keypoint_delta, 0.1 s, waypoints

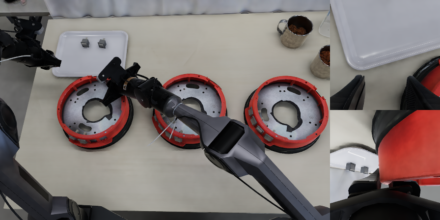R -229 786 436, -65 58 49, -60 0 -80, 13. L -400 712 471, 15 92 36, 94 -2 -34, 43. Camera 853, -6 92 39, 100 7 0

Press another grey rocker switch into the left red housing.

R498513494496509482512509501 L512519561501501500491503496
